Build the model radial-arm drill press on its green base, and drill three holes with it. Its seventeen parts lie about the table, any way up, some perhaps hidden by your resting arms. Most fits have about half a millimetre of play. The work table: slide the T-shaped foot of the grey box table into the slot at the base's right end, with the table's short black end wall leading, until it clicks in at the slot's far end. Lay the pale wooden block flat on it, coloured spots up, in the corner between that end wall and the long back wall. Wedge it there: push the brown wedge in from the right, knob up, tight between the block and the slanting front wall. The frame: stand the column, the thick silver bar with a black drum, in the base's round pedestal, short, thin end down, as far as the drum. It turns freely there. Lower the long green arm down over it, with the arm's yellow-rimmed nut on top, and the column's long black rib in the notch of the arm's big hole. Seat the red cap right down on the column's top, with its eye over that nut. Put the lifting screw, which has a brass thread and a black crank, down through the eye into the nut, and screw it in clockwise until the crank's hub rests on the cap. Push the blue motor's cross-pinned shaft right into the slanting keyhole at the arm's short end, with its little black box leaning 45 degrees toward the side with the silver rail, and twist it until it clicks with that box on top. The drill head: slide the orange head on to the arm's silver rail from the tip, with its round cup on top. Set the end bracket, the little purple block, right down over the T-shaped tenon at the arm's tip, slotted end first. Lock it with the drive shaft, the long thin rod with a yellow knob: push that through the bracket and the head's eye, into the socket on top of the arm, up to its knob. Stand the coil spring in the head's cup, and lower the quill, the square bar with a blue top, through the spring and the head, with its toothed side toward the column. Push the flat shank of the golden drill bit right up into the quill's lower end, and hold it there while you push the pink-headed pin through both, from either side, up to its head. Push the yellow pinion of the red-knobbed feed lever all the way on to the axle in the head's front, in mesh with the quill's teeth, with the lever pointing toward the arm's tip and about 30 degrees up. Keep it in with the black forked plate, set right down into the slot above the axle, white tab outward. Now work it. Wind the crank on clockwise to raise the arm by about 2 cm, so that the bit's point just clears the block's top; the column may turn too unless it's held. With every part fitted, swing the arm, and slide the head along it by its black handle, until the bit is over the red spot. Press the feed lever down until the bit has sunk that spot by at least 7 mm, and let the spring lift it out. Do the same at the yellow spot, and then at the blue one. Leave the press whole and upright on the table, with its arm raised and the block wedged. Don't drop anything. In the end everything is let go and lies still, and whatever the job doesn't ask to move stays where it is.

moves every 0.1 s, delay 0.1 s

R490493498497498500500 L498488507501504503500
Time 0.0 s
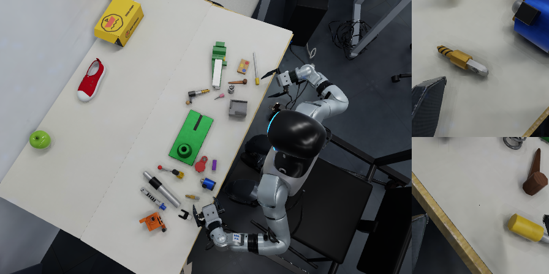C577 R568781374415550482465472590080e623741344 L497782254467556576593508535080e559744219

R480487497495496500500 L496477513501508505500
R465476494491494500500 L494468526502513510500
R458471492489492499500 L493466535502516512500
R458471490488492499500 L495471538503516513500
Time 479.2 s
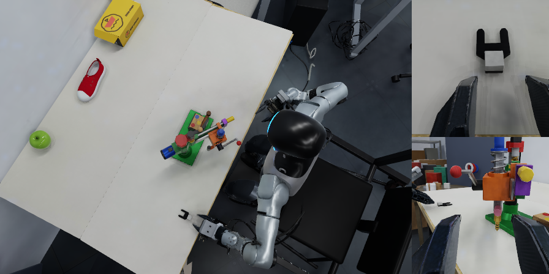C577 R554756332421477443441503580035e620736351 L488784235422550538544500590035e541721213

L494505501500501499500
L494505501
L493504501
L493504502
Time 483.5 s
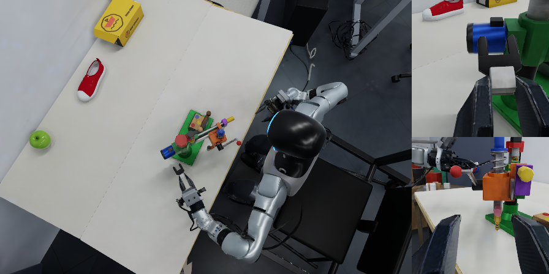C577 R554756332421477443441503580035e620736351 L479749279461512591592499540016e529718218

L518471529506521511490
L520473526505521512490
L520475524504520512490
L522476522504520513490
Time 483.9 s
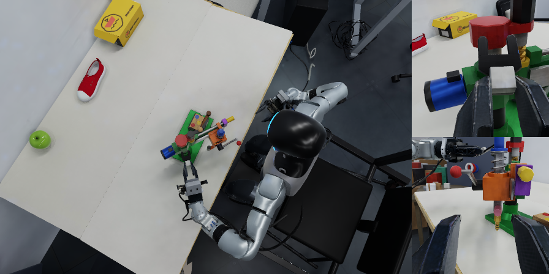C577 R554756332421477443441503580035e620736351 L485739289484501599598511516016e527721219

L523478520503519513490
L524480518503519513490
L525480517502519513490
L526483514502519514490
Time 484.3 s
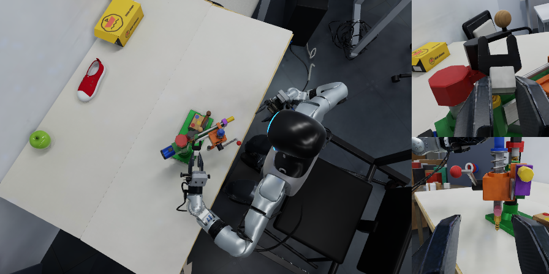C577 R554756332421477443441503580035e620736351 L495731297510497599595528491016e524724221

L526485512501519515490
L526487510502519515490
L526488509501519515490
L525491506501518516490
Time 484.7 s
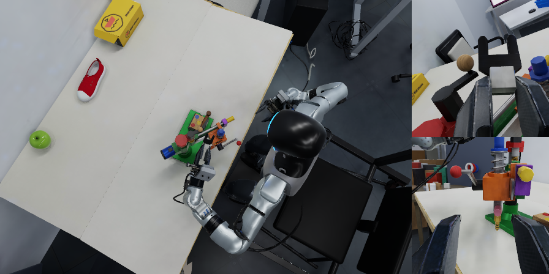C577 R554756332421477443441503580035e620736351 L503726300531498595586543473016e521726223

L524493505500517516490
L524495503500517517490
L524495503500517518490
L523497501500516518490
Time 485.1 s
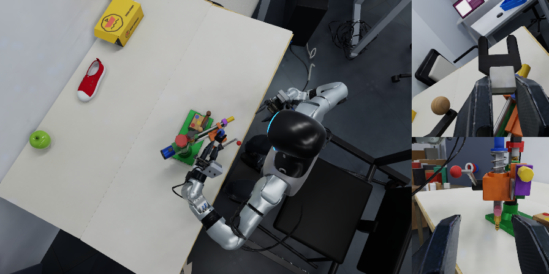C577 R554756332421477443441503580035e620736351 L511725302549507587569558457016e518727226

L522499500500516518490
L520501499500516519490
L519502499500516519490
L517504499500515519490
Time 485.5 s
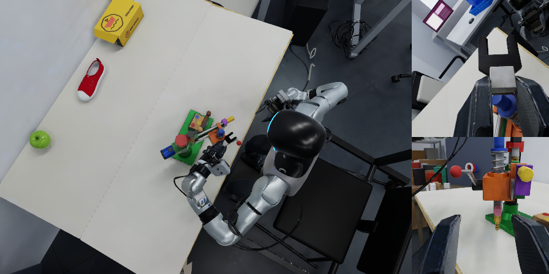C577 R554756332421477443441503580035e620736351 L519725302562520576545571445016e515728229

L516505498500514520490
L514507498499514520490
L512508498499513521490
L510509498499513521490
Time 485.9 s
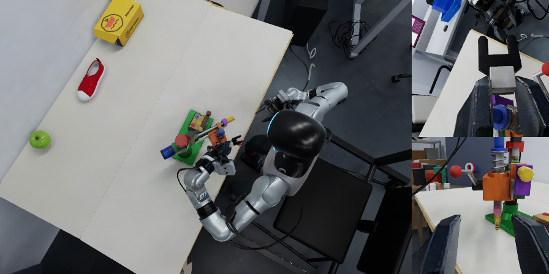C577 R554756332421477443441503580035e620736351 L524728301567536565518577439016e512728233

L508509497499512521490
L506509498499512521490
L504509498499512521490
L502510499500511522490e493487507
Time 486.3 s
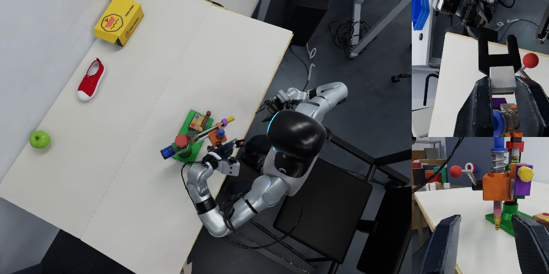C577 R554756332421477443441503580035e620736351 L527732300564554555490577437016e510727236

L500510499500510522490e494484505
L498511499499509522490
L498510501499510521490
L496509501499509523490
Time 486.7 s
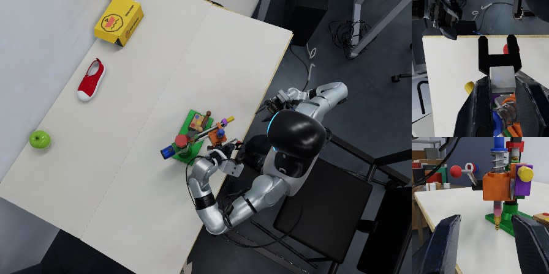C577 R554756332421477443441503580035e620736351 L526736300553570548463570439016e508723238

L494508502500508523490e496485506
L492507502500507523490e497482504
L491507503500507523490
L492506504500507522490
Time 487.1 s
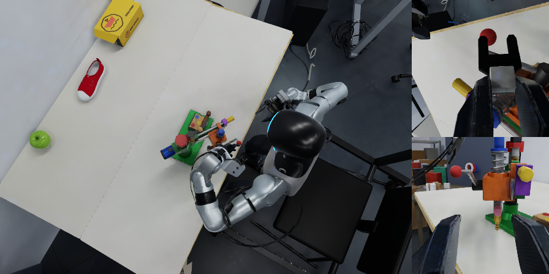C577 R554756332421477443441503580035e620736351 L524740300534584542438554443016e506719241

L490504506500506523490
L488502507500506524490e497485507
L488500507501505524490e498483506
L488500507501504524490
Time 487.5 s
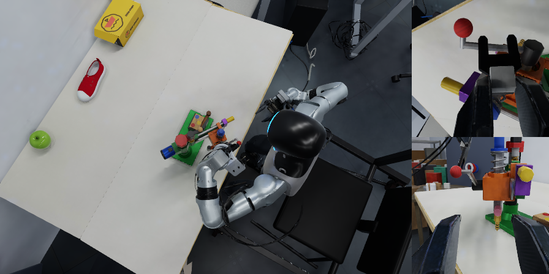C577 R554756332421477443441503580035e620736351 L520742302511591541421533449016e505716243

L489500508501504522490
L492498507502502515490
L493497507502501514490e500487503
L493496508502501515490e501485503
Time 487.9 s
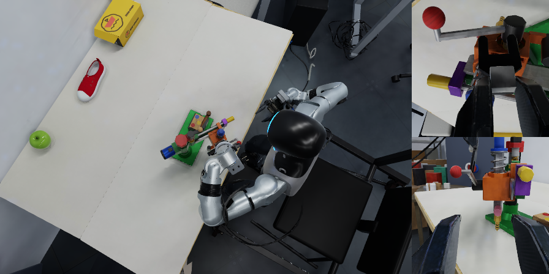C577 R554756332421477443441503580035e620736351 L518742303497591541415519452016e505713245

L493496508502501515490
L496499508501501514490
L498497510502502515490
L497496511503502516490
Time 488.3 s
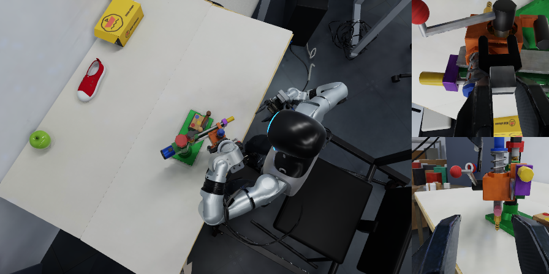C577 R554756332421477443441503580035e620736351 L517742305483589543411505454016e505710246

L498497508503501511490e500491505
L498496505502500506490e501491502
L499497503
L500498502
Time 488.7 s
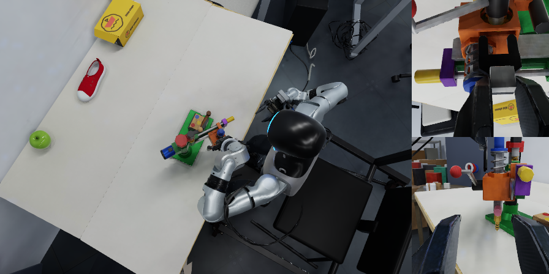C577 R554756332421477443441503580035e620736351 L516742306474586544411496455016e504708247

L500497503
L500497503
L499498503
L499498502
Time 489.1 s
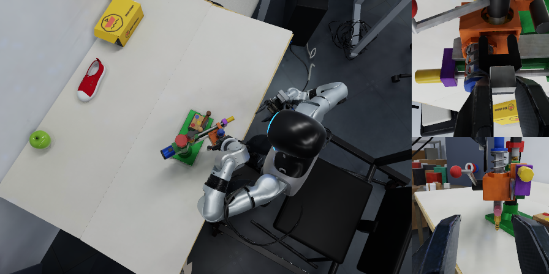C577 R554756332421477443441503580035e620736351 L516742307474586544411497455016e504708248

hold
hold
hold
hold
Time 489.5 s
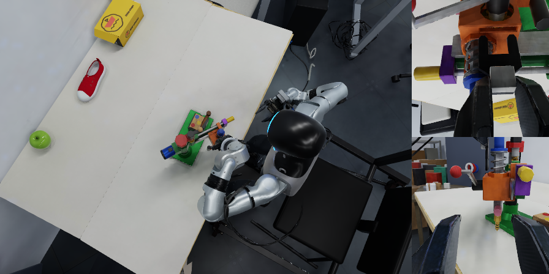C577 R554756332421477443441503580035e620736351 L516742307474586545411497455015e504708248

L500501500
L499501500
L500503500
L500506501
L501505500
L501503500e502497497
Le502495496
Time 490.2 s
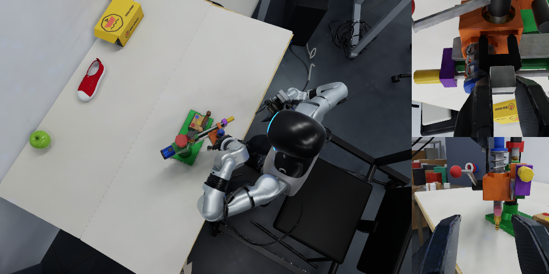C577 R554756332421477443441503580035e620736351 L516743308475586545411497455015e504708248

hold
hold
hold
hold
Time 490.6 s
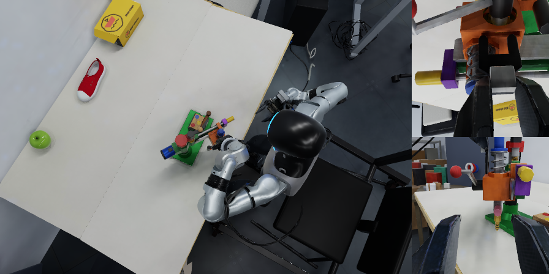C577 R554756332421477443441503580035e620736351 L516743307474586545411497455015e505707248

hold
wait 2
L500500500501500500490
L499500500502501500490
hold
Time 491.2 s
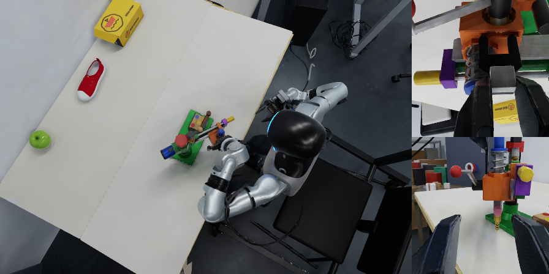C577 R554756332421477443441503580035e620736351 L515743307474585545411497455015e505707247

hold
hold
hold
hold
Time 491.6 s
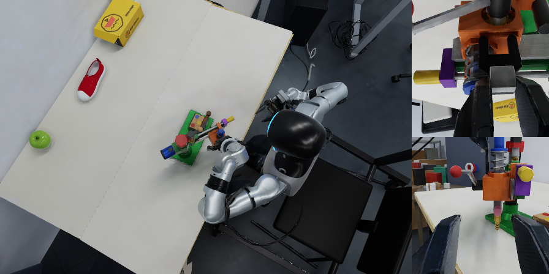C577 R554756332421477443441503580035e620736351 L516743308474585546410497456015e505707247

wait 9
L500500501499500501490
hold
L500502501
L500505500
L500507500
L501509500
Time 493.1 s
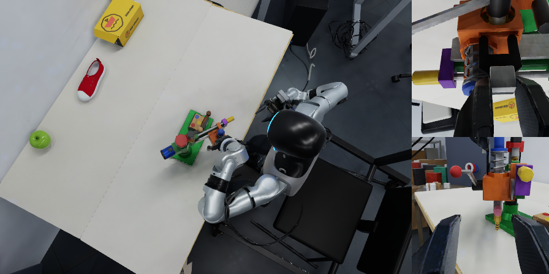C577 R554756332421477443441503580035e620736351 L515744307474585546411497455015e505708247

L501508500
L502508501
L502508501
L502508500
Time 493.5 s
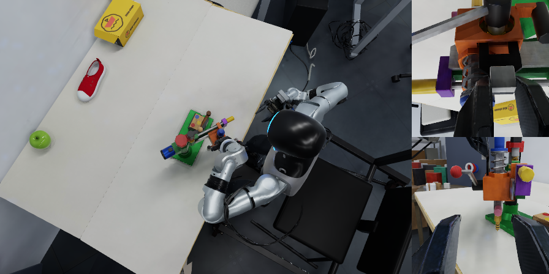C577 R554756332421477443441503580035e620736351 L515747307474585545411497455015e504709247

L502508500
L502508500
L502508500
L502508501
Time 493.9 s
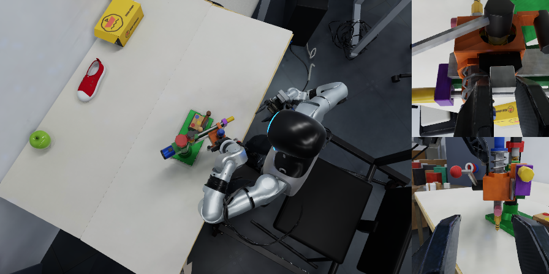C577 R554756332421477443441503580035e620736351 L515750307473585546411497454015e504711247

L502509501
L502509501
L503507500499501499490
L504506499
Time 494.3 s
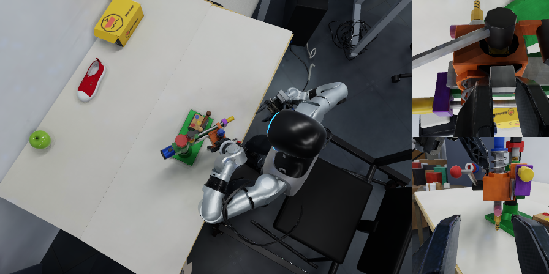C577 R554756332421477443441503580035e620736351 L515752307473585545411497454015e504712247

L504506498
L504508498498502498490
L500500500500500500490
hold
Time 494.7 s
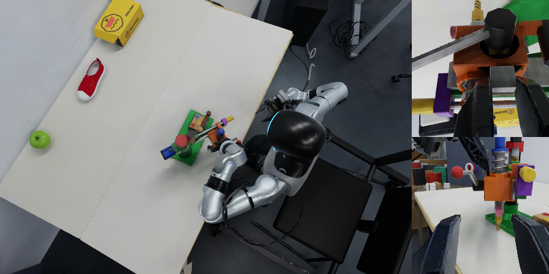C577 R554756332421477443441503580035e620736351 L515752308473585546411497454015e504713247

hold
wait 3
L500499500500500500525
L500498500500500501525
L500498500501500500520
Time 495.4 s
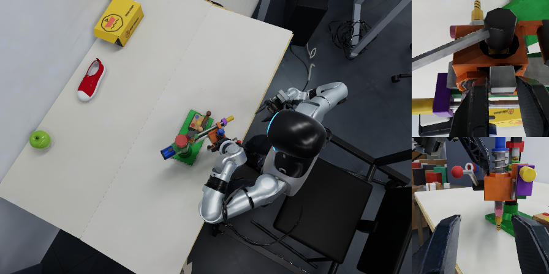C577 R554756332421477443441503580035e620736351 L515752308473584546411496454036e504713246

L501499500
hold
L502499501
L502499501
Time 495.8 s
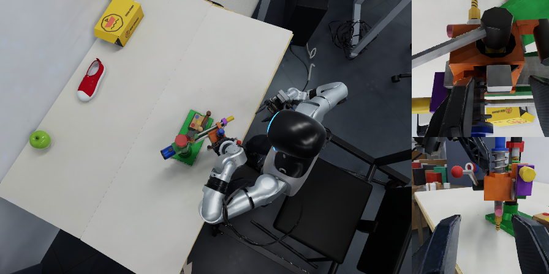C577 R554756332421477443441503580035e620736351 L514752308472584546412496453039e504713246

hold
hold
hold
hold
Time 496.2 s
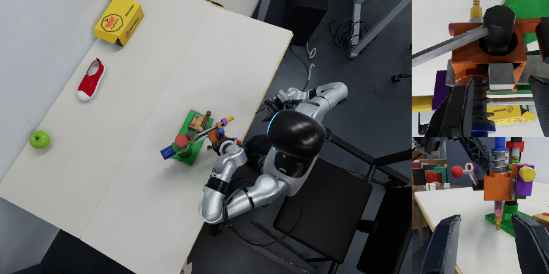C577 R554756332421478443441503581035e619734352 L515751308473584547411497454041e505712245

R490494498503498497496 L502494496499500500509
R481488495506497494500 L503486492500500500509
R472481491509496492500 L498485485501501501506
R467478490510496491500 L493490480502501501500
R469480490509497492500 L492494481
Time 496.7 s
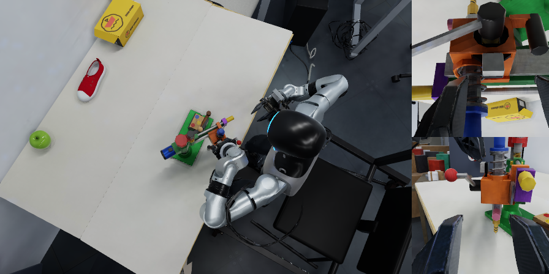C577 R547751330422490438438502578032e616728357 L514747303472584547412497453048e508709240

R468480491508497492500 L488499483503502503500
R466478492508498492500 L484503484504502503500
R469479493508498492500 L480505484504501504500
R469479493507498492500 L480505486505503505500
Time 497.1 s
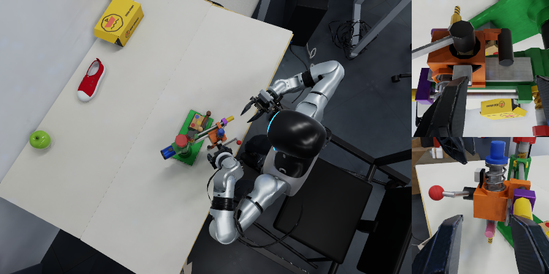C577 R536745327426506433433499574032e608719364 L510749297473582551412500453048e516707230

R467479493507498491500 L477507487506502505500
R470482494507499491500 L478507488506501506500
R472487494507499487500 L478508492507502506500
R471488494508499486500 L478511491507502505500
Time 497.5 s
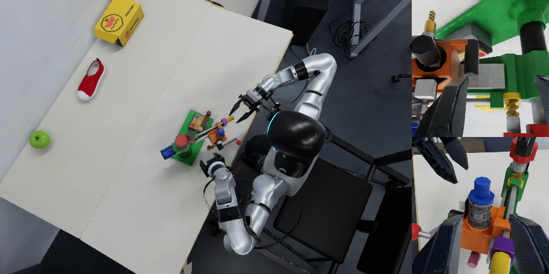C577 R524734323430519431429495570032e597717368 L502752292470576557411500454048e525703224

R472490495508499486500 L478511491506502504500
R472496498508500484500 L476512493507501505500
R470493499508500484500 L475515494508501505500
R471490499508500487500 L477516494507500505500
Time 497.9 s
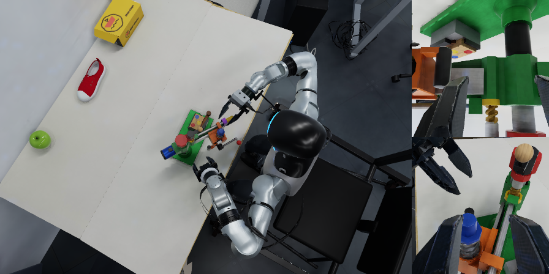C577 R514728319438535430425497566032e580718370 L495757290468569564411500455048e526703224

R470490500509500487500 L478516499508500505500
R467486500509500488500 L479518504508501505500
R468483499509500490500 L481517504508501505500
R479491505505502493500 L482517508508500506500
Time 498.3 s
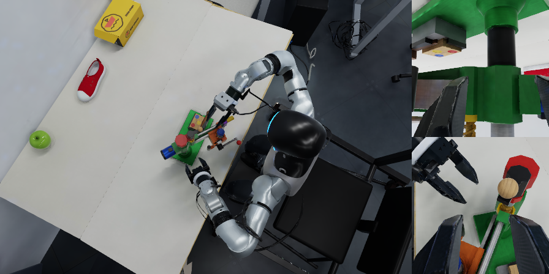C577 R505724317445549432422499563032e566714368 L489762291466562571410501456048e523708224

R490495507502503497500 L484516510508500506500
R496494505 L486516513507500506500
R497492501 L489509505503500505500
R497491500 L494506506502500503500
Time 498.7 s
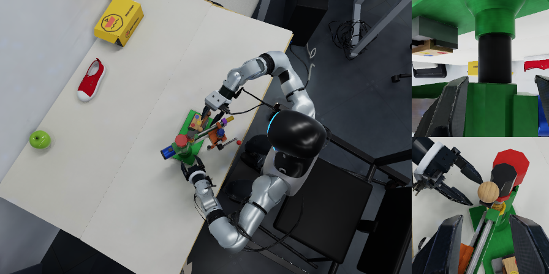C577 R503725318446553434424502565032e562711366 L485768296463554576410501456048e518715226

R497490500500500503500 L497505507501500502500
R498491500 L499506509502500502500
R499494499 L499504508
R500497499 L498503507501500502500
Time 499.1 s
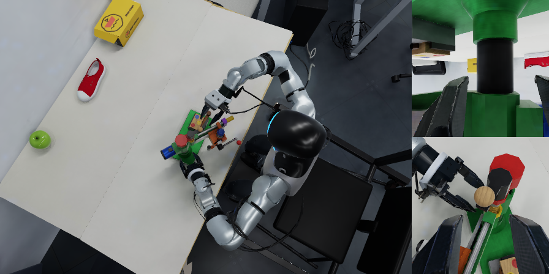C577 R503723319445552435424501565032e562710366 L484769298462551577410501456048e516719227

L499504507501500502500
L499504507
L499503506501500502500
L499502503
